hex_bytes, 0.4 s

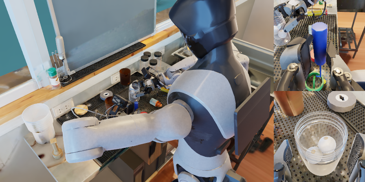R -11 828 988, -93 25 -26, -26 0 96, 82. L -6 763 774, 63 5 77, 77 0 -63, 17. Camera 903, 0 64 77, 100 0 0

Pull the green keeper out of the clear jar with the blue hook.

8247F97A28008008004F47E37FC7D47E47307F9FFF
